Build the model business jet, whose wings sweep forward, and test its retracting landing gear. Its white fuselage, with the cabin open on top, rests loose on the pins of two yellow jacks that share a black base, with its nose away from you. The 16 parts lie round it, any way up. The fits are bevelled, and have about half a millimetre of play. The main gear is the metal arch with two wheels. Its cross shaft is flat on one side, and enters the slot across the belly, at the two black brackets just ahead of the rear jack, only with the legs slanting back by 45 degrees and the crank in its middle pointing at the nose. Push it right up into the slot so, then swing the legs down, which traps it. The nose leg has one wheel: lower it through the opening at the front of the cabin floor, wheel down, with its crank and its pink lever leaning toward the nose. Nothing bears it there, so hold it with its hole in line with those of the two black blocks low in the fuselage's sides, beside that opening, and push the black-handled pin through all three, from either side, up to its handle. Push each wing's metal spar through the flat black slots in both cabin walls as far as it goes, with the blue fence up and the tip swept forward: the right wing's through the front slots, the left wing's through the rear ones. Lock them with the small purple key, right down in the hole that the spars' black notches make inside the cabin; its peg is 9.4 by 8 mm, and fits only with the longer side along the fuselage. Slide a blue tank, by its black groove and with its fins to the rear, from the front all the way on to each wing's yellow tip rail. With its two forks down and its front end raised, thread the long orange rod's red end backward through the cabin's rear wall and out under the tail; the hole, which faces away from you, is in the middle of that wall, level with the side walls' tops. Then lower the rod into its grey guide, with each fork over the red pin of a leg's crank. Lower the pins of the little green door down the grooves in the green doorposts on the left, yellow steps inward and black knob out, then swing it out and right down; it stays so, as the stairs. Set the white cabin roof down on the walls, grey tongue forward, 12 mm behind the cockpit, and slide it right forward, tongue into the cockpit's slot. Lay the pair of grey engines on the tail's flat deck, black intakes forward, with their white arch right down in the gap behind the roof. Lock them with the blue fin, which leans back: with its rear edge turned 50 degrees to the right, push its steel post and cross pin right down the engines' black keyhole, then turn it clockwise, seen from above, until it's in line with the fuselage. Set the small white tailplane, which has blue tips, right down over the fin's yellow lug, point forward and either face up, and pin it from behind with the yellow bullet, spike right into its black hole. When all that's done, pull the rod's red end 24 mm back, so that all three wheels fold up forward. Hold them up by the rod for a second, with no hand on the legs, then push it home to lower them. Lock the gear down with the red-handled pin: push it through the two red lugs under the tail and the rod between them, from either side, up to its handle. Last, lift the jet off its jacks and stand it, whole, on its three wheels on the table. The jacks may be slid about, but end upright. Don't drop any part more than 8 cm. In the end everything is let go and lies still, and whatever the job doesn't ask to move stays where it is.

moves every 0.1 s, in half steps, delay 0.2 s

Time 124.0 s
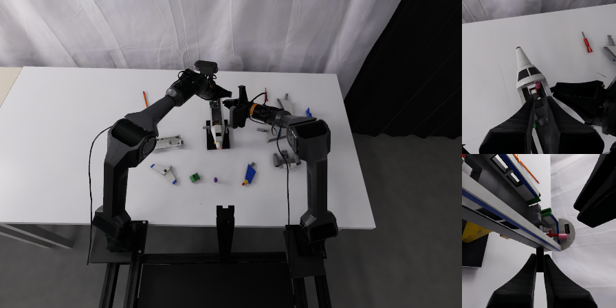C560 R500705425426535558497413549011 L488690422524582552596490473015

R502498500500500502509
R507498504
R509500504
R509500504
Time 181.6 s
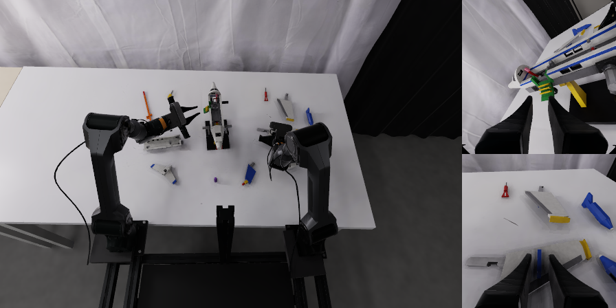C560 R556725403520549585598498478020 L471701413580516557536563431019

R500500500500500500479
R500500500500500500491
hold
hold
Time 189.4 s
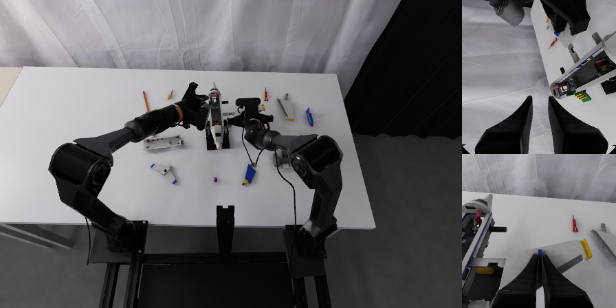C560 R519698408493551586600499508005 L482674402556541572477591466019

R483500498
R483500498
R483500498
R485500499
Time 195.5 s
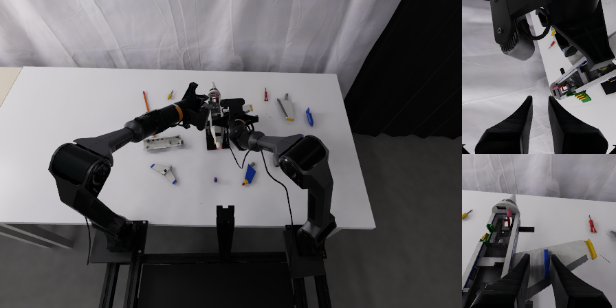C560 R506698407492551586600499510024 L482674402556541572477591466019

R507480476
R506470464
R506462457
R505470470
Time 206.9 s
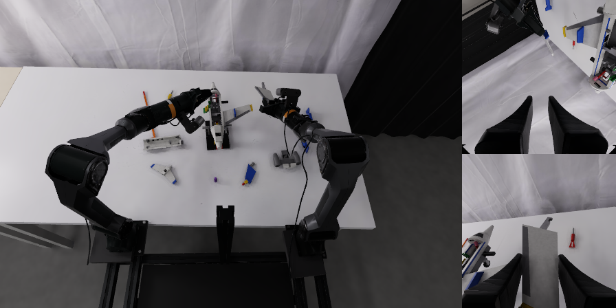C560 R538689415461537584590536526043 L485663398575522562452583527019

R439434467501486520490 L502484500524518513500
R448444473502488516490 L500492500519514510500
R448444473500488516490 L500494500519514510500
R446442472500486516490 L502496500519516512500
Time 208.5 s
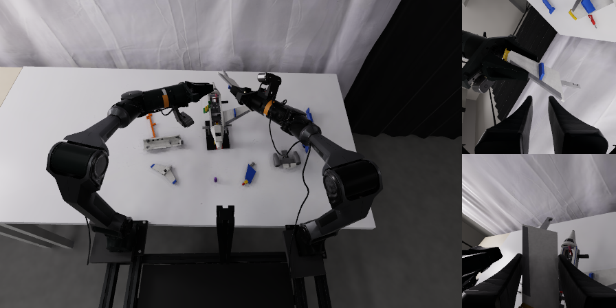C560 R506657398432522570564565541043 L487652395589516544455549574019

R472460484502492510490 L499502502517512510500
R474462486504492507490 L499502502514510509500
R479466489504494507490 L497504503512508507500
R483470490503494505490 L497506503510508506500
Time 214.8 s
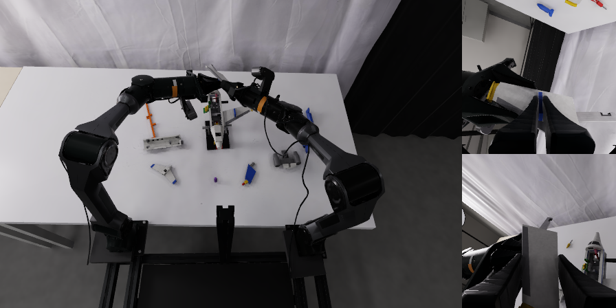C560 R500650395428517567558568544044 L495651397592520532463525590005

R500502500500500500507
hold
hold
hold
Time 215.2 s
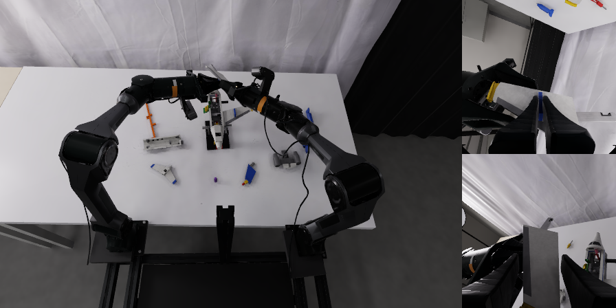C560 R500650395428517567558568545052 L495651397592520533463525589005

R512500491
R521498483
R522498478
R520504487
R518508488
R516508490
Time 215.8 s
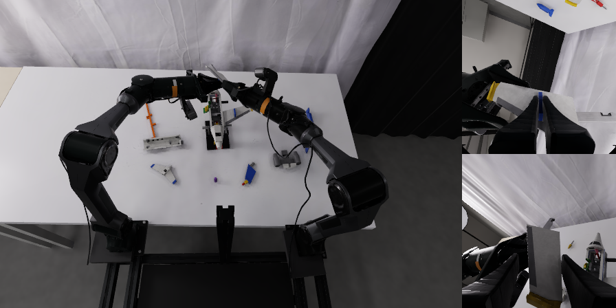C560 R503648392428515567557568546052 L495651397592520533463525590005

R518508488
R518506488
R518508488
R516508490
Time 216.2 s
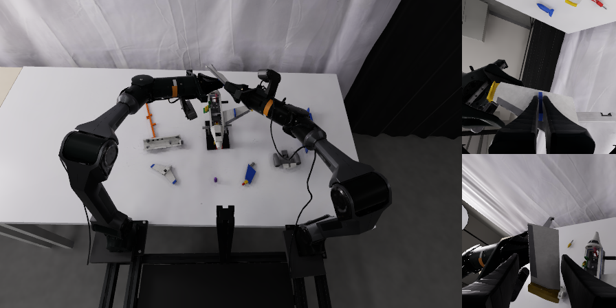C560 R505647390427515567557568546052 L495651397592520533463525590005

R513510495
R510510498
R506510499
R506510499
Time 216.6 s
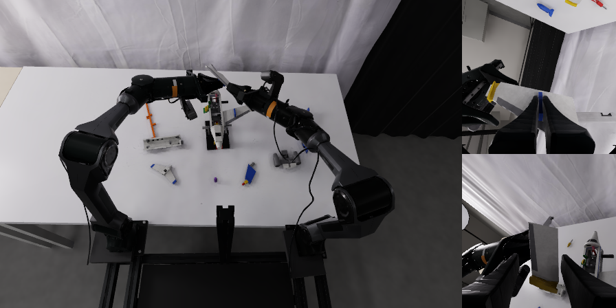C560 R506647389427515567557568546052 L495651397592520533463525590005

R506510499
R506512501
R504510501
R502506500
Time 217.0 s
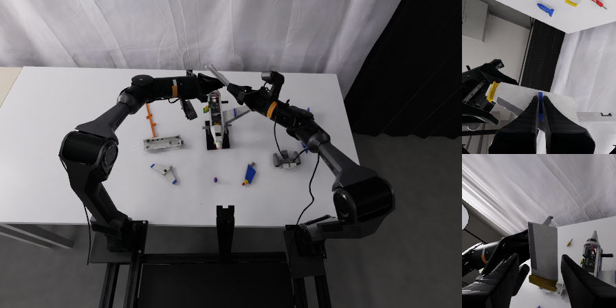C560 R506648389428516567557569545052 L495651397592520533463525590005

hold
hold
hold
hold
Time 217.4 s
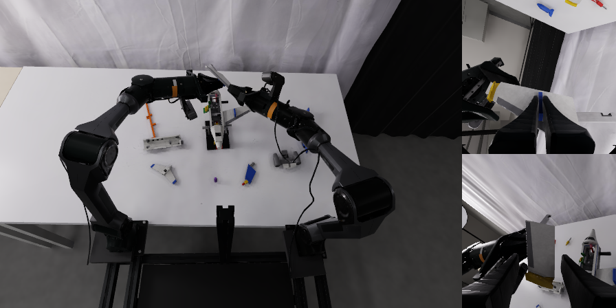C560 R507648389428517567557569545052 L495651397592520533463525589005

R517496486 L496500509487496491496
R532492472 L490502519477490481496
R543488465505502497500 L486504528467486473496
R545486466511502493500 L482510535460484469496
R536486485520506489500 L478518538455486468496
R527488502525508486500 L478520536455486468496
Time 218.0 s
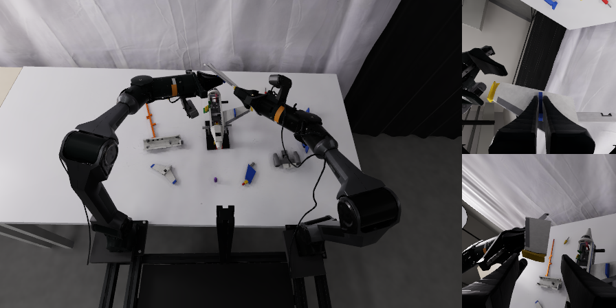C560 R514646384429516569559566546052 L494649401592513537461542582005

R520490516530510480500 L475518535457486465496
R521490526530512478500 L475516535457486465496
R522494530527514477500 L472516536459488465496
R522498530525516477500 L470516536458488463496
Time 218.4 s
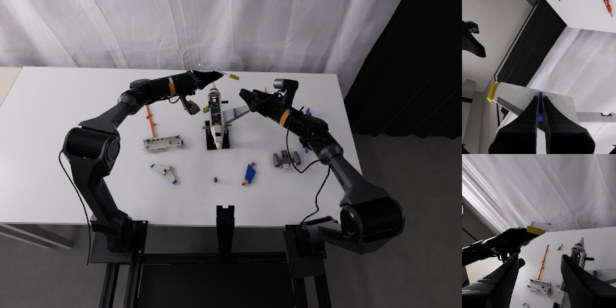C560 R516645384432512572565554553052 L491650407590507543462561569005

R522502530523516476500 L467518535460488462496
R522508532521518474500 L465518535460486462496
R522514530518516473500 L462518538462486462496
R520520530518516471500 L460518538462486460496
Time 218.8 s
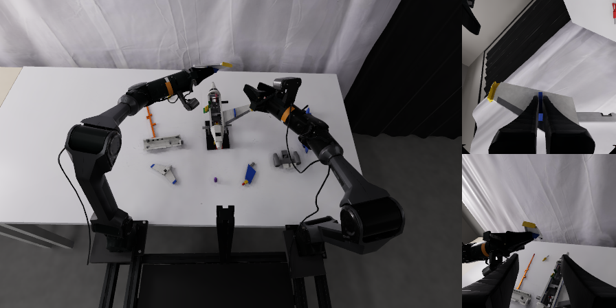C560 R520643388439509578575536555052 L486651413586500550470580552005

R519524528515516470500 L458520539464486459496
R519528526513516468500 L456520537464486459496
R521530526511514469500 L451522534465486459496
R520532524509514467500 L450524531467486457496
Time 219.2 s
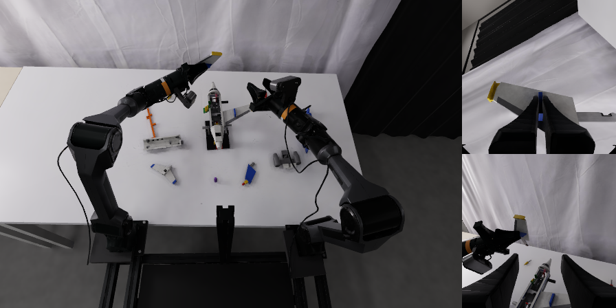C560 R523644391446508584584517552052 L480653419580494559482592534005

R518534522506512466500 L451526526467484457496
R517538521506512466500 L454526521469484456496
R517540519504512464500 L459524516469482456496
R516542517502510465500 L462522511471482456496
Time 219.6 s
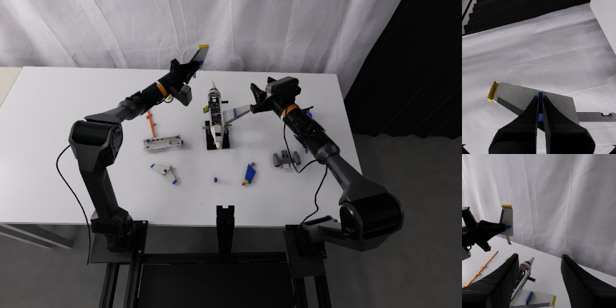C560 R526647394453511588588498548052 L473656424572489569499599517005

R514544515499508463500 L465522508471482456496
R513546513499508463500 L470520503471482458496
R511548512499506461500 L477518497471484458496
R511548510497504462500 L480514493473482457496
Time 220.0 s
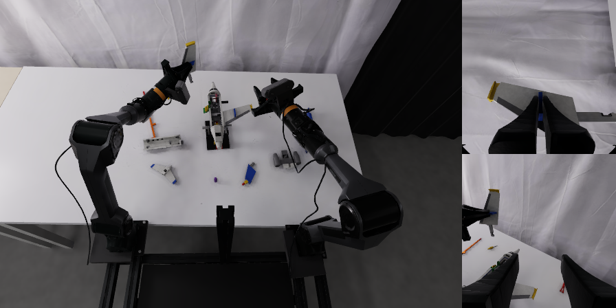C560 R529651396460517590587476543052 L466660427558487580521598500005

R508550508495502462500 L479510491473482457496
R507552504493502463500 L479510491474480459496
R505554503493500463500 L481512488472480459496
R504554501491498463500 L483514488472480459496
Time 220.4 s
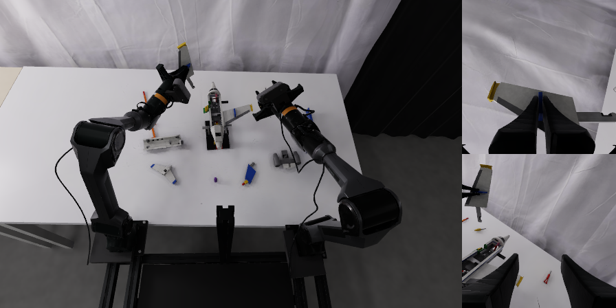C560 R531656396465523591582460542052 L463662426548488587540591491005

R502554500491496463500 L484516485472480459496
R499554496489494464500 L484516483474478459496
R497556495489492464500 L485516481474478461496
R496556493490490465500 L485516479474478461496
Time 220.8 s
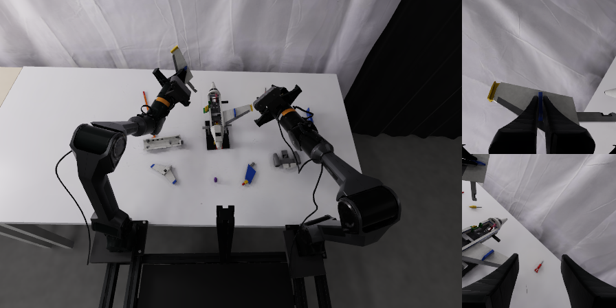C560 R532661396469531590571445544052 L461664424534494594558580484005

R493556489490488465500 L483522473472478461496
R493556487488486466500 L484530469470480462496
R490556486488486466500 L484542461468480462496
R488554486488484466500 L483550455469480464496
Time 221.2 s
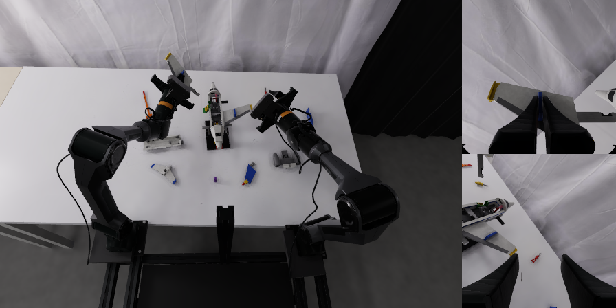C560 R532667395470540587556434550052 L459667421522503598575564482005

R486554483490480465500 L483554448469480464496
R483552481490478467500 L483558445469480464496
R481546480489476470500 L483558448469478464496
R477542481489474470500 L483560455471476466496
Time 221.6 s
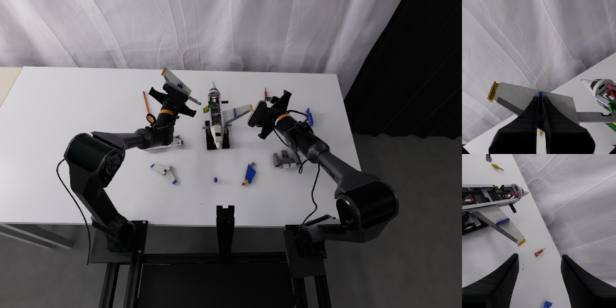C560 R531673392470548583540428556052 L457675413512517598587545481005

R472532484489472472500 L483560465471474466496
R465518490488470476500 L481560472473472465496
R453500495491468478500 L485560479474472467496
R446486497491470480500 L486562483474472467496
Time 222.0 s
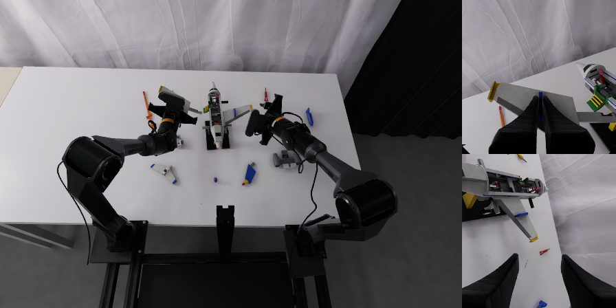C560 R527677390467557575517425564052 L454685406502533594597522490005

R442490508491472480500 L490566484474472469496
R443498520491476478500 L496568484474470467496
R452524532492484483500 L516554490480476476496
R460544540493492489500 L534540494486482483496
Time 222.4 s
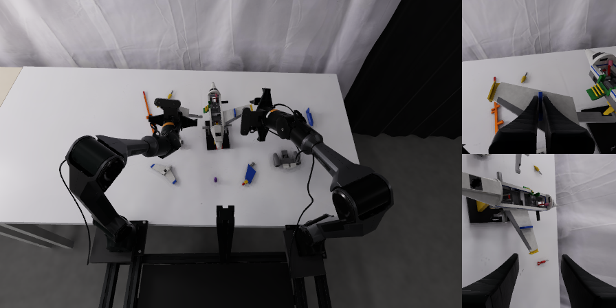C560 R518674392463562569499426567052 L453695403495546588600504504005

R474540529495496495500 L528524497492490492496
R474536531 L514514499
R475528533 L500508502
R473526535 L499506502
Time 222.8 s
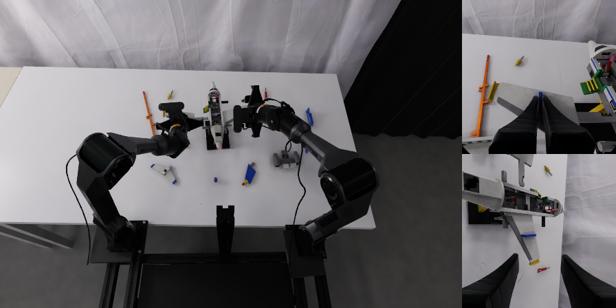C560 R515680396464566566495428569052 L457698402493551586599497510005

R477520526 L499506502
R478518522 L499506502
R480516519 L496504501
R481514517 L496500501
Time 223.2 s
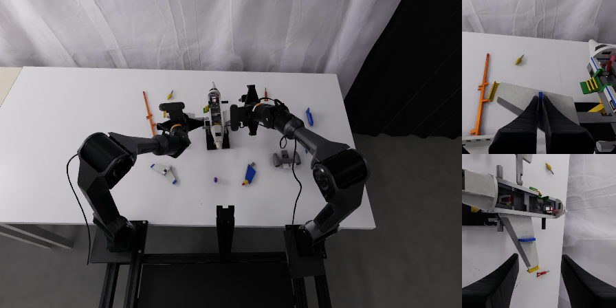C560 R513683400464566566493428569052 L457699402493552585599497510005

R481514517 L496498501
R483512516
R481512517
R483512514
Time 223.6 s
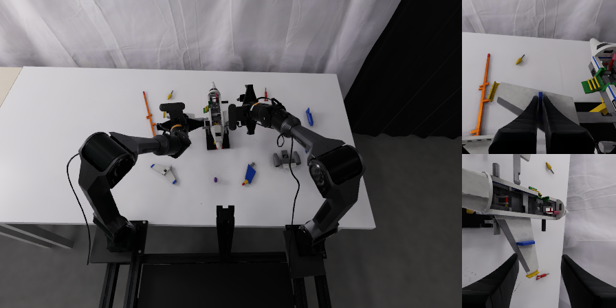C560 R512685403464566566494428569052 L457699403492551585599498510005

R484510510
R487506507
R489504505
R489502505
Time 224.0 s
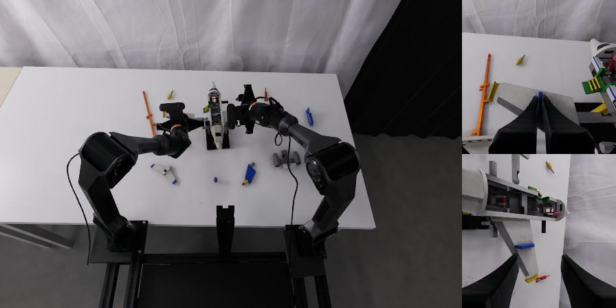C560 R511687404464566566493428569052 L457698403492551585599498510005

R491502504
R490502502
R492502502
R494502501
hold
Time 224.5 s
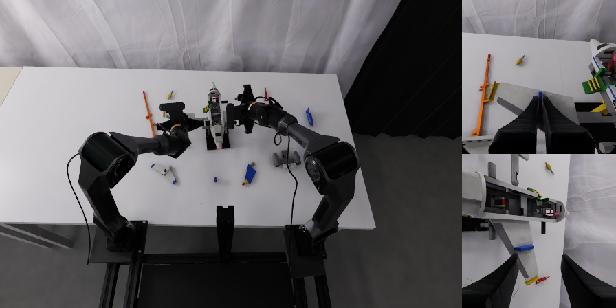C560 R510687404463566566494428569052 L457698403492551586599498510005

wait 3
L504502501
L511502502
L513500501
L515496503
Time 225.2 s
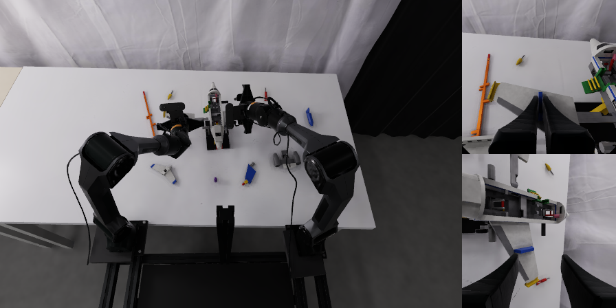C560 R510687404463566566494428569052 L458699402492551585600499510005

L509496504
L505496505
L505496505
L505494503
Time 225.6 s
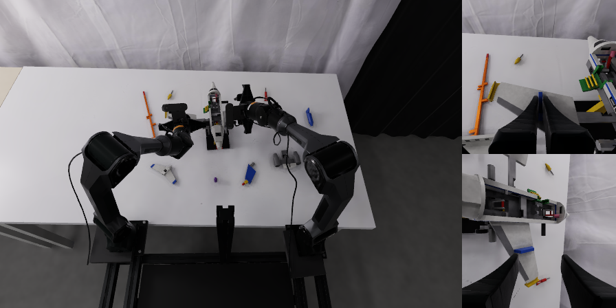C560 R510687404463566566494428569052 L458699402492551585600500510005

L505494503
L505494503
L505494503
L505496503
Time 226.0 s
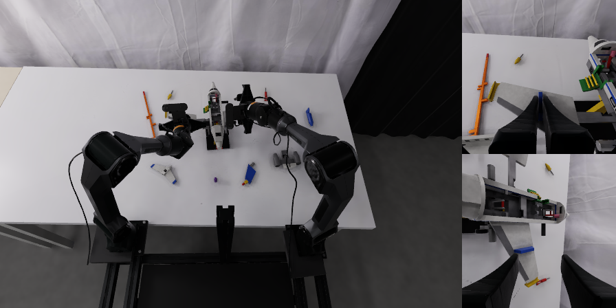C560 R510687404463566566494428569052 L459699403492552585600500510005

L504496501
L504496501
L504496501
L504496501
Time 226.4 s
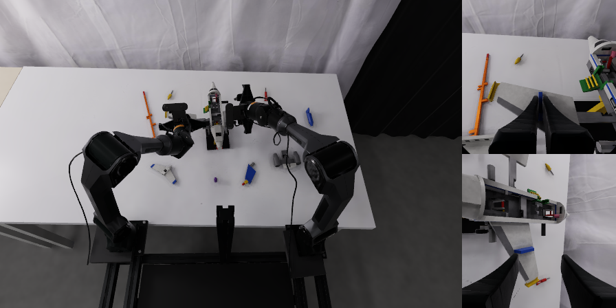C560 R510687404463566566494428569052 L459699403491552585599500510005

hold
hold
hold
hold
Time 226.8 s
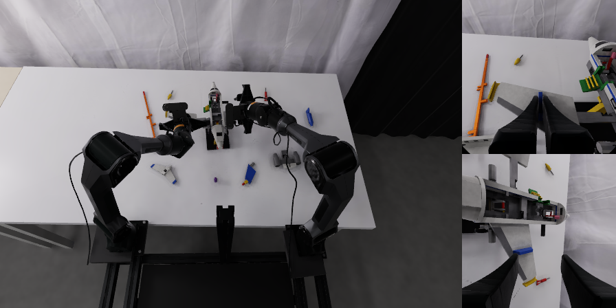C560 R510687404463566566494428569052 L459699403492551585599499510005

L496500499
L491500498
L487500499
L483502498
L479502497
L478502495
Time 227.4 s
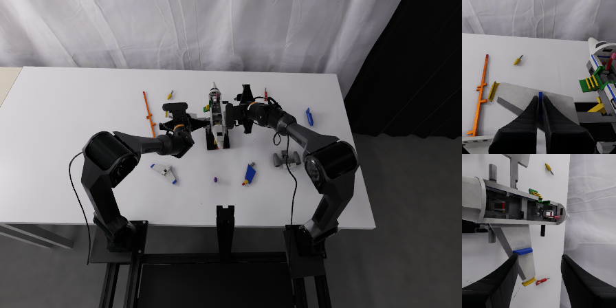C560 R510687404463566566494428569052 L459699403492551586599499510005

L480502494
L482504494
L482508494
L483508496
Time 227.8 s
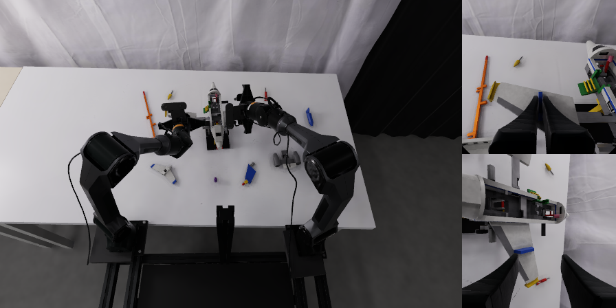C560 R510687404463566566494428569052 L458698403493550586600498509005

L483508496
L483506496
L485506495
L491504496
L495504497
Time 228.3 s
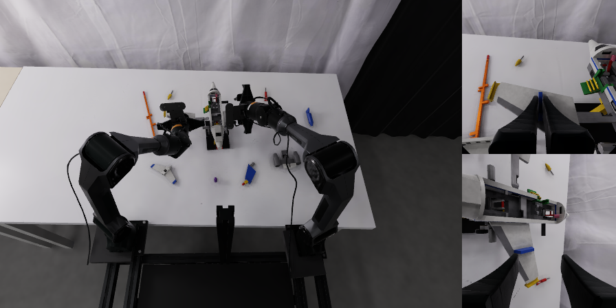C560 R510687404463566566494428569052 L457698403492551586599498510005

hold
hold
hold
hold
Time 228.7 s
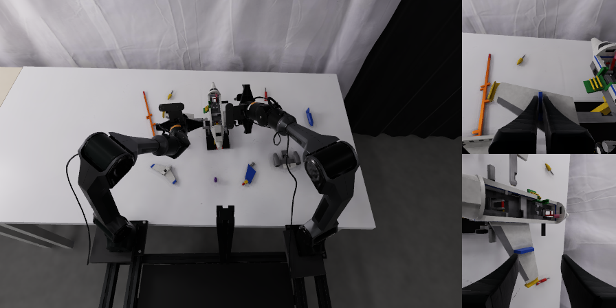C560 R510687404463566566494428569052 L456699402492551585600499510005

L505498503
L511498503
L509496504
L509496504
L507498504
L507498504
L507498504
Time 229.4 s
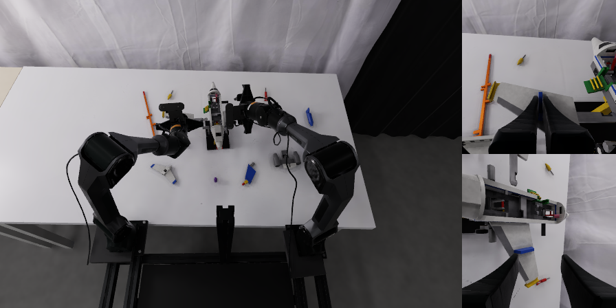C560 R510687404463566566494428569052 L456699403492552585599499510005

L507498504
L507500502
L504502501
L504504499
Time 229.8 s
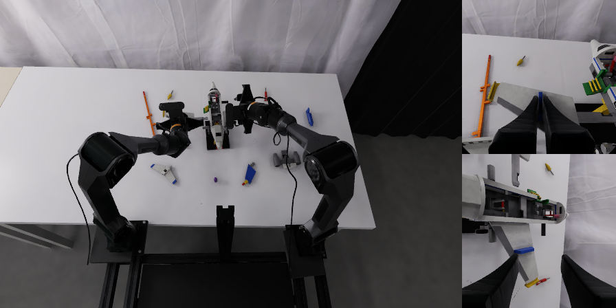C560 R510687404463566566494428569052 L457698403492551586599498510005

L502504500
hold
hold
hold
